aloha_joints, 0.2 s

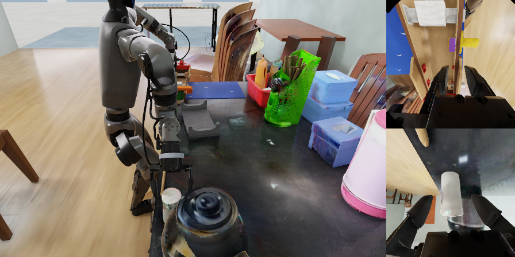R joints -23 -94 95 -4 20 49 7, -9 -485 56, -24 -67 -71, 94 -33 0, 74. L joints -94 82 -121 13 -9 -16 -48, 248 287 92, 1 1 -100, -91 42 0, 31. Camera -124 -886 519, 33 78 -54, 92 -39 0
[-1.640, 1.425, -2.117, 0.235, -0.159, -0.273, -0.834, 0.38, -0.402, -1.641, 1.655, -0.074, 0.353, 0.856, 0.122, 0.90]

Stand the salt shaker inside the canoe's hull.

[-1.686, 1.465, -2.111, 0.196, -0.156, -0.271, -0.882, 0.37, -0.383, -1.584, 1.659, 0.055, 0.355, 0.785, 0.129, 0.91]
